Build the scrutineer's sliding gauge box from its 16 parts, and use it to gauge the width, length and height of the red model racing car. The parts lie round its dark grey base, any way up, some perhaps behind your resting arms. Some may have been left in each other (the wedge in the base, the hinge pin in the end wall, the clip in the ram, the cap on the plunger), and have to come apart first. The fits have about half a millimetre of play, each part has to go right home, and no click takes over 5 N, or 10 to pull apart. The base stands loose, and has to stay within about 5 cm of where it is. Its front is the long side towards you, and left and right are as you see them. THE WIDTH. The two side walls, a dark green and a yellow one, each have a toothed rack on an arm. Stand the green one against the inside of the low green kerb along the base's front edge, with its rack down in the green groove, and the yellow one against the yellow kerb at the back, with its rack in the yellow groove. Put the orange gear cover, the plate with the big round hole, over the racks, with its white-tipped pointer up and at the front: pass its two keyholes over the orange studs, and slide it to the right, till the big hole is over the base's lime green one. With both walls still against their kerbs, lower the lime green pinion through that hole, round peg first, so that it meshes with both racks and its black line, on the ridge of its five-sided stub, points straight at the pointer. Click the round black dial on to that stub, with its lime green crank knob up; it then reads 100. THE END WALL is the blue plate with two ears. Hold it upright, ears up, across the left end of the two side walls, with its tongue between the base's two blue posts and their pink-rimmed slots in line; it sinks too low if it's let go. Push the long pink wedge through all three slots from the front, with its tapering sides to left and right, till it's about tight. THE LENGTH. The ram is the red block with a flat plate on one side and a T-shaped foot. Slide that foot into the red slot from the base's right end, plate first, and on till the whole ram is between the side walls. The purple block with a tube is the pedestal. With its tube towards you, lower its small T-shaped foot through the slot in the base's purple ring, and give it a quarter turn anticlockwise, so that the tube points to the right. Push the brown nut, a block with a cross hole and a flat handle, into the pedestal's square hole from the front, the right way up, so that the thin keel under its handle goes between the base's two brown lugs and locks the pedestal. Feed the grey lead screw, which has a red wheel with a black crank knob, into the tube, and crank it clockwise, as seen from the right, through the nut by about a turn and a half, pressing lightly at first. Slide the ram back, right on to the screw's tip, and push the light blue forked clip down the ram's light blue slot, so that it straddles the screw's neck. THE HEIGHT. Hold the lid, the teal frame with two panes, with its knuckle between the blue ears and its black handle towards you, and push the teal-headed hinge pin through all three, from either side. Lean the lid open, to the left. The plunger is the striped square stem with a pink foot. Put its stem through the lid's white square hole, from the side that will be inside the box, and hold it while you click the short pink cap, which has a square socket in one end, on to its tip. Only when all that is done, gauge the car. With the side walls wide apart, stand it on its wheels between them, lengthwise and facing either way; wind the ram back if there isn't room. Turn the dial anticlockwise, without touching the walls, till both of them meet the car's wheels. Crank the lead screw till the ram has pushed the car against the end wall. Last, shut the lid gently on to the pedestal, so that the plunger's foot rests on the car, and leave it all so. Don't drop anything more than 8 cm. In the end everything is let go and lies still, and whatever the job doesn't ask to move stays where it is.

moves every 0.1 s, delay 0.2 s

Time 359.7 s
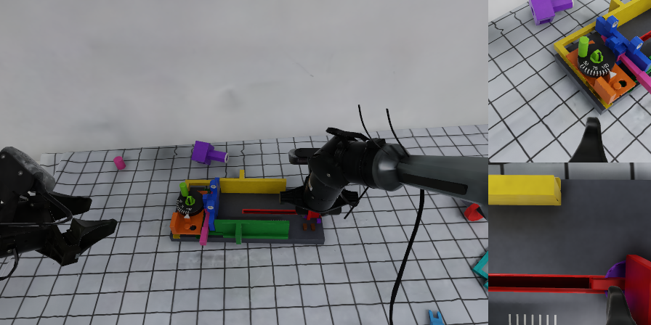C547 R530635341502596526600499497034 L442593312550562561579497439059

R469500500
R468499500
R478499499
R481500499
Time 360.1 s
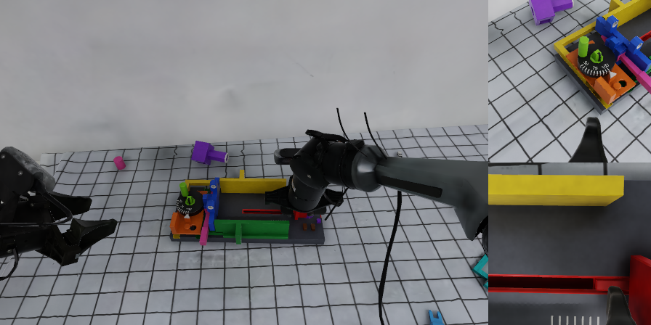C547 R520636341502596526600499497034 L442593312550562561579497439059

R482500499
R481499500
R483499499
R486499500
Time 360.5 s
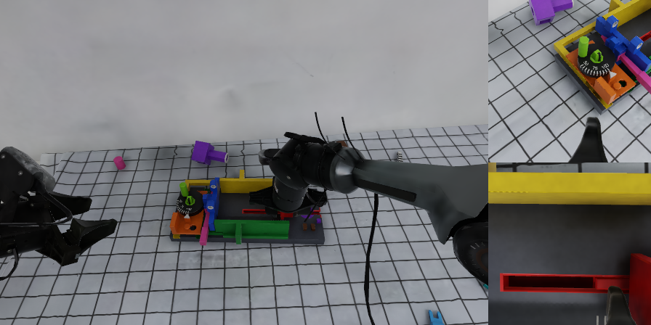C547 R514636341502596526600499497034 L442593312550562561579497439059

R492500500
R498498499
R503495499
R503492498
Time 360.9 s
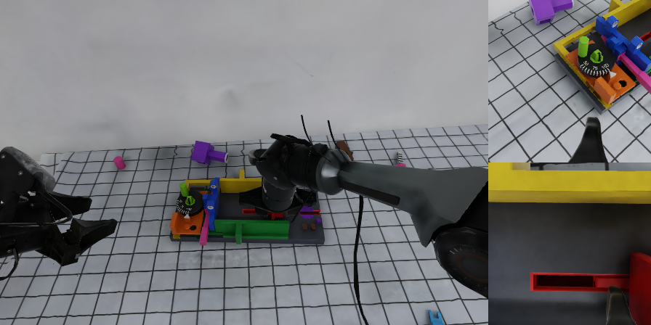C547 R512636341502596526600499497034 L442593312550562561579497439059

R502489496
R501490497
R501492497
R500495498
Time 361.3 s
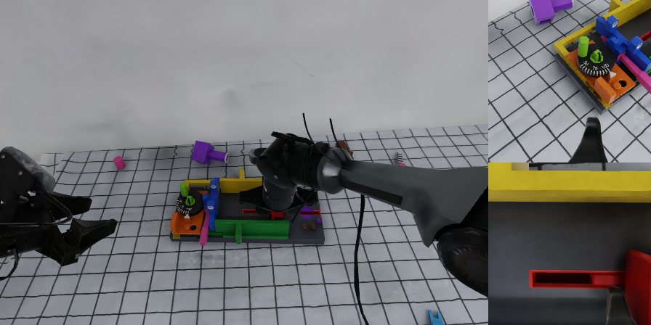C547 R512634341502596526600499496034 L442593312550562561579497439059

R499496498
R499496498
R500496499
R500497499
hold
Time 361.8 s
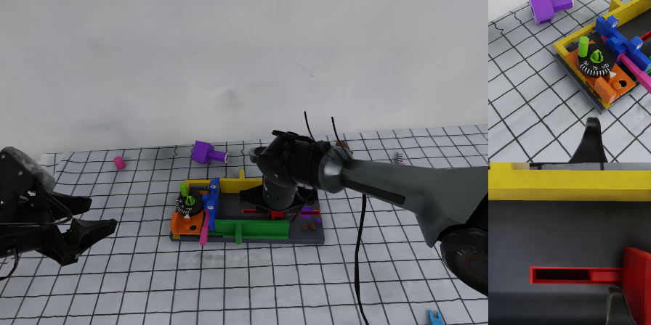C547 R512633340502596527600499496034 L442593312550562561579497439059

hold
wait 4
R500493498 L498503505497499500500
R500486495 L496505510494498501500
R507475495499498502500 L492510522488495502500
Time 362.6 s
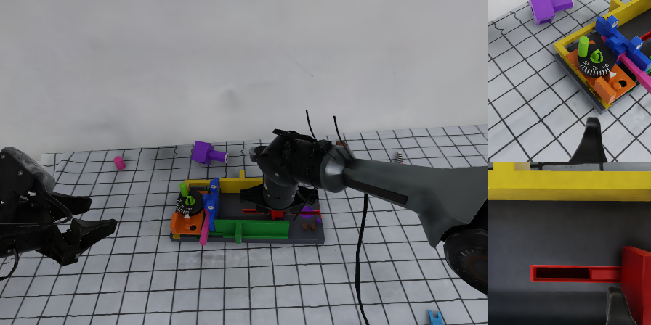C547 R512633340502596526600499496034 L442593312550562561579497439059

R513467496498497503500 L488514534484493503500
R514472498498497503500 L488513532486493503500
R522474501498496504506 L490514535489492504500
R528475502498494505506 L493514538490491505500
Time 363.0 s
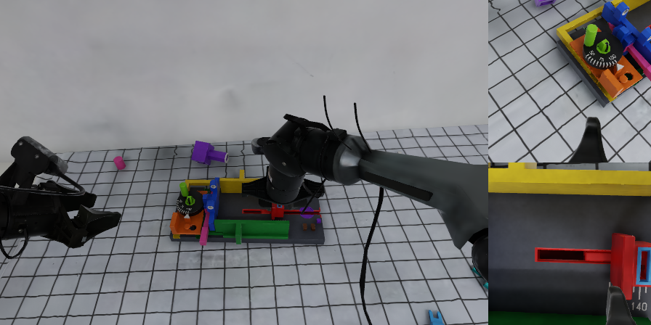C547 R515622338498597525600502499035 L440597320546572552582488444059

R532472503498493505500 L495515543490491505500
R524479503499495504500 L495511535493492504500
R524479501500494505505 L499511535495492504500
R526477499501493506505 L503511539497492505500
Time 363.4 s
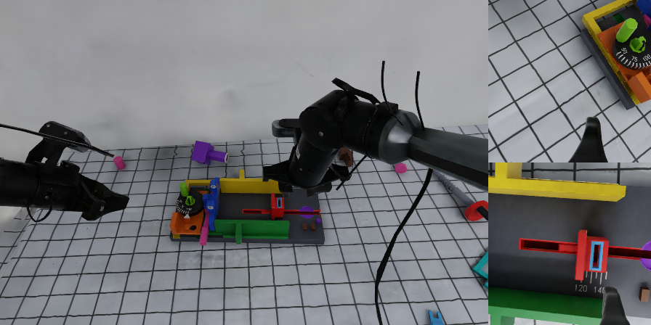C547 R523614339492597523600507504039 L439601330539579546586486451059

R529472499502492507500 L505513545497491506500
R522477501502494506500 L503510537498493505500
R521477499503493506505 L506509536500493504495
R523476496504492507505 L510509539501494504495
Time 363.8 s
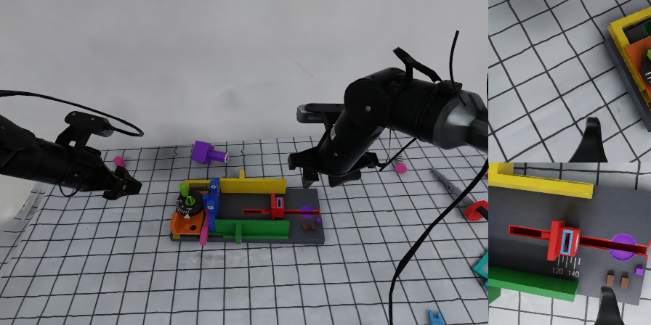C547 R532605338484596524598514512044 L441606341531584544590489458059

R528472495506491508500 L515510544502493504500
R521477497505493506500 L512508536502494503500
R520476496507493505505 L514507535503494502500
R521475494508493506505 L518507537504495502500
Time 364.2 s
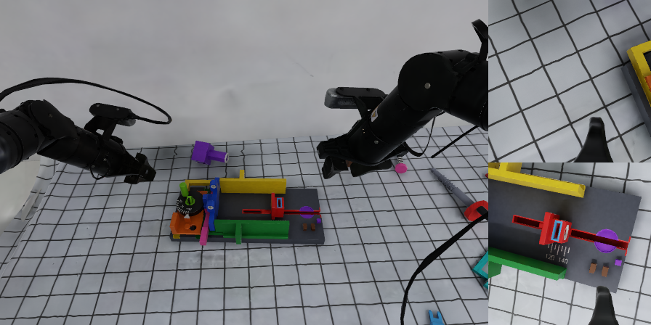C547 R539598336475593526596520520047 L445610351526586545593491463055

R525471491510492506500 L523508541505495502500
R519476494508493505500 L519506533505496502500
R517477494510493504505 L521506531505496501500
R517476492511493504505 L525506532506496500500
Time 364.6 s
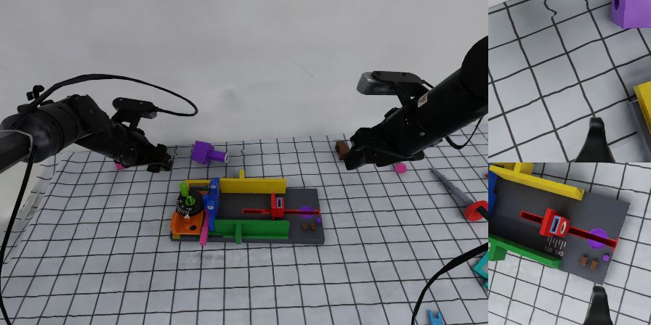C547 R546589334467589532593523529052 L451613360522586547594494467055

R520473490513492505500 L531507536507496500500
R514478494510494504500 L524504529506497500500
R514477492512494503500 L520503524506498500500
R517473488515493502500 L518501521506498500500
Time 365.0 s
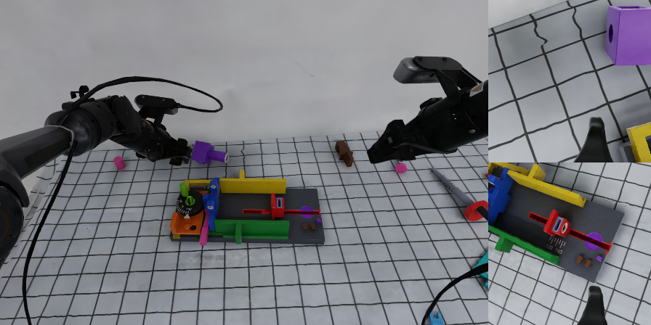C547 R552580330460582540589523540056 L460617368519584550595496470055

R515476489514494502500 L516499519506498499500
R515472487517493501500 L511498514505499499500
R515471485520493500500 L506497510504500500500
R516469483523493499500 L503496509504500500500
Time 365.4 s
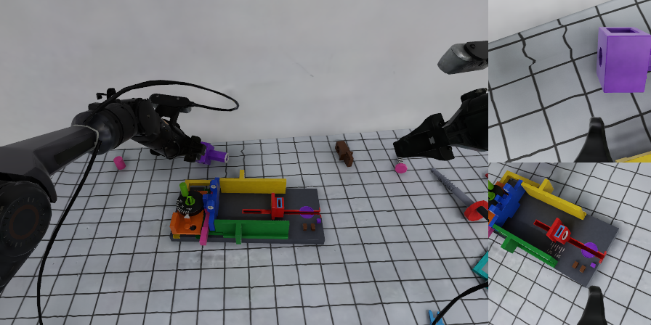C547 R557573326456575549586519548056 L463618371518583552596496472055

R514468482524493498500 L503496508503500500500
R513481486520494497500 L504496508503500500500
R513493489517495497500 L504496508503500500500
R515514494511496498500 L503498506
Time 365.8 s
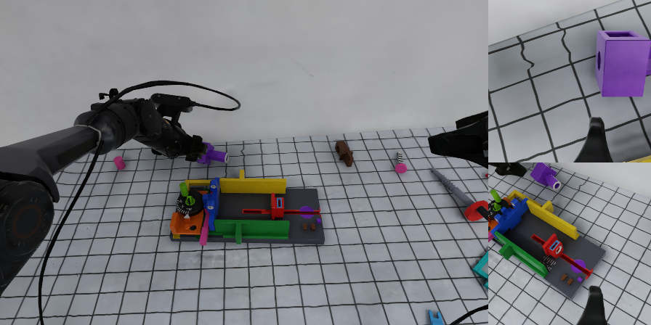C547 R562564320453562563582504557056 L464618372518583553596497472055

R516528498507497500500 L502498504
R513527500504497501500 L501499502
R512527501503499502500
R512525501502500503500
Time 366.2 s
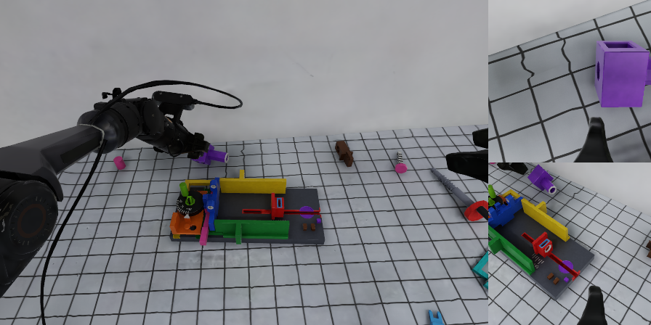C547 R567572317451557566579497561056 L464618374518582555596497472055

R512525501502501503500
R511522502502501503500
R509519502
R507513503
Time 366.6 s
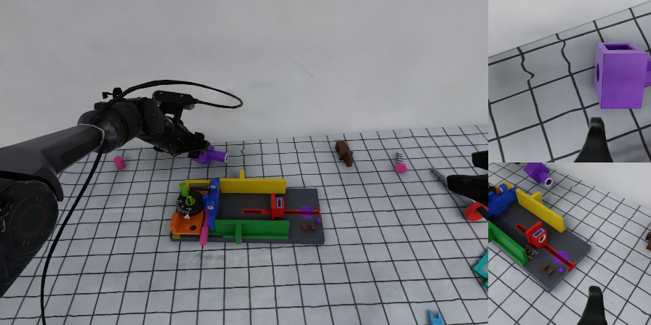C547 R570579316451555568580497560056 L464618374518582555596498472055

R506511503
R506509502500501503500
R506509502500501503500
R505509502501501503500
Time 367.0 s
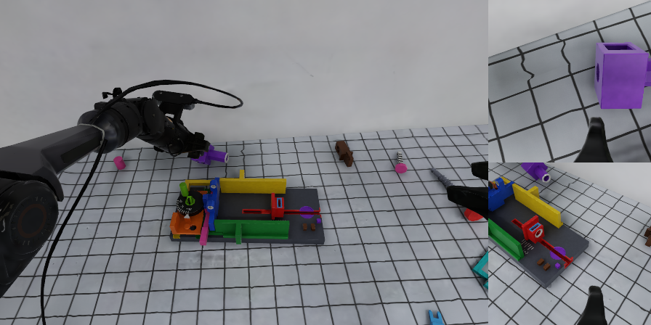C547 R572583316451553569580497560056 L464618374518582555596498472055

R505509502501501503500
R505509502501502503500
R504506502
R503503503
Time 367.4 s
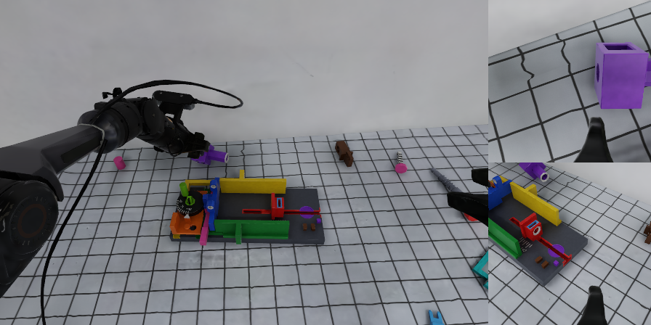C547 R572585315450552569580497560056 L464618374518582555596498472055

R504501503
R504501504
R503501503
R502501503
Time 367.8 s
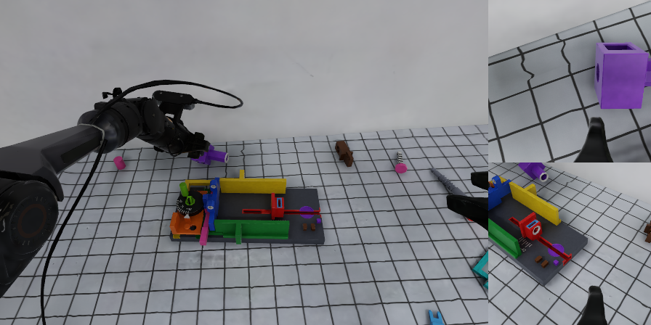C547 R573586315450552570581498559056 L464618374518582555596498472055

R502501503
R502500502
hold
hold
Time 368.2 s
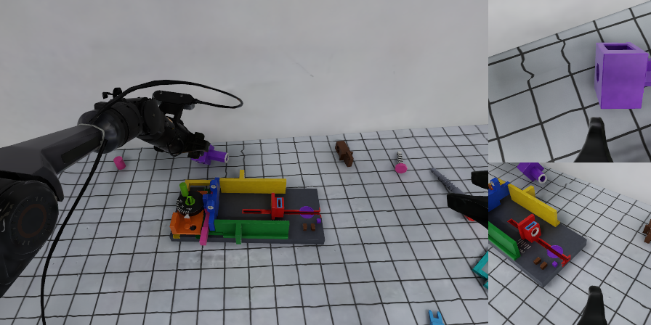C547 R573586316450551570581499559056 L464618374518582555596498472055

hold
hold
hold
L500504502
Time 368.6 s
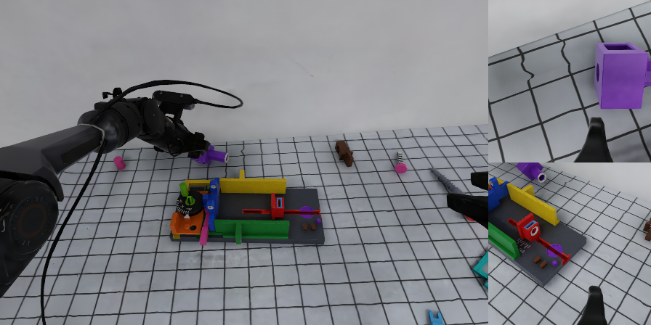C547 R573587316450552570581500558056 L464618374518582555596498472055

L501507505
L503515510
L505521515501499500500
L506525518
L506527520
L505523517
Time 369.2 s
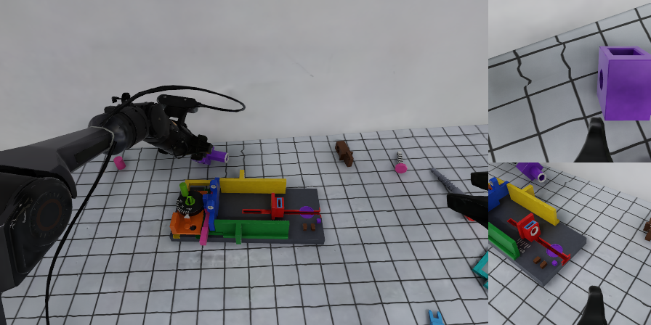C547 R573587316450552570581500558056 L466625379518582555596498472055

L504518514
L503511510
L502506507
L501502504
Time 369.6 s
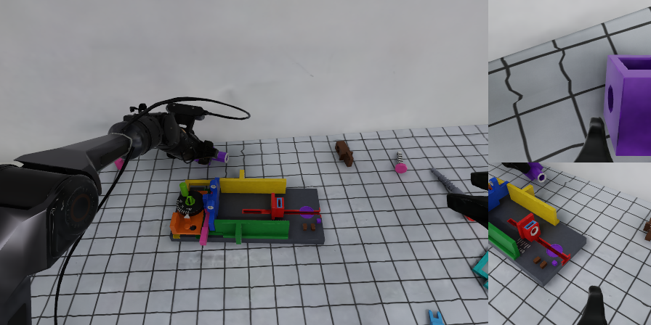C547 R573587316450552570581500558056 L467632383518582555596498473055

hold
hold
hold
L500499500500499500460
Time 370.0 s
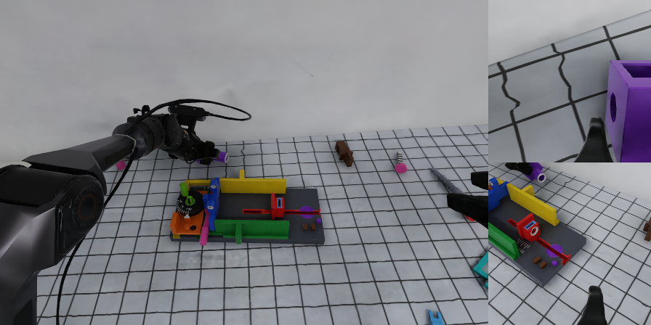C547 R573587316450551570581500558056 L467632383518581555596498473055

L500499500500499500460
L500499500500500500460
L500499500500500500465
L500499500500500500465
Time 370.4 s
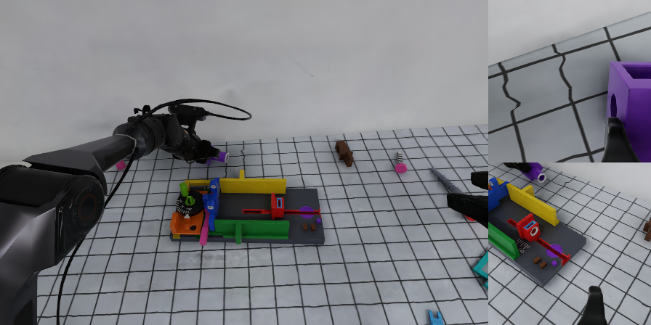C547 R573587316450551570581500558056 L467632383517581555596498473036

L500499500500500500465
L500494500
L500489499
L499480499
L499472499
L499474499
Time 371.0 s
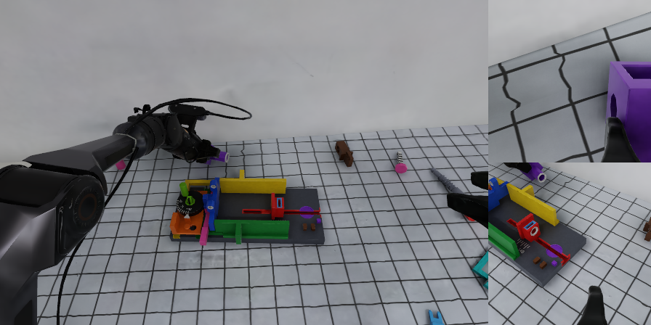C547 R573587316450551570581500558056 L467631383517582554596498473036

L499479500
L499487500
L498492499
L498492500
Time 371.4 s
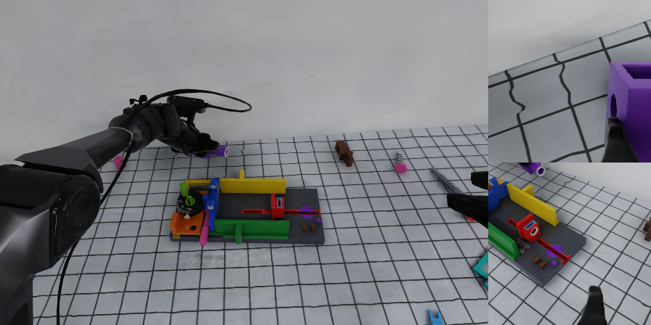C547 R573587316450551570581500558056 L468627383517582555596498473036

L499492500
L499493500
L499494500
L499496501
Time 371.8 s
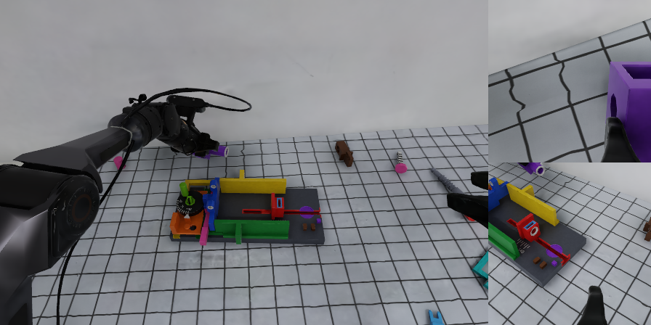C547 R573587316450551570581500558056 L468626383517582555596498473036

hold
hold
hold
hold
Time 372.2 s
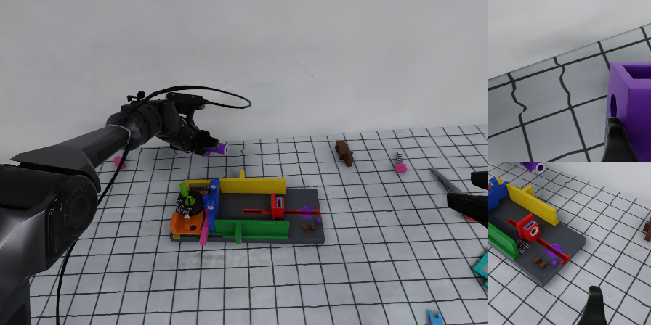C547 R573587316450551570581500558056 L468625383517582555596498473036

L499495500
L499490499
L500477498
L502466498
L508464492499502501490
L513467485498504502490
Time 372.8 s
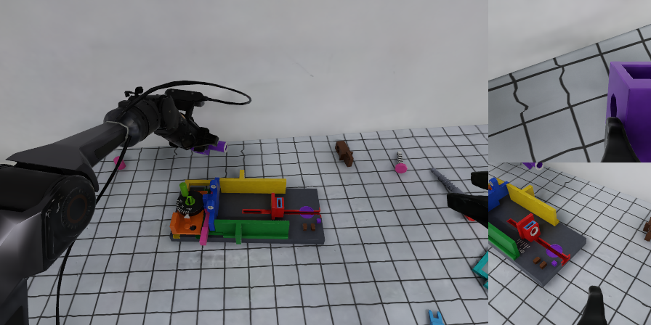C547 R573587316450551570581500558056 L468620383517582555596498473036

L522479474497506504490
L529489467496508505490
L529497467495509505490
L527503463494509506490
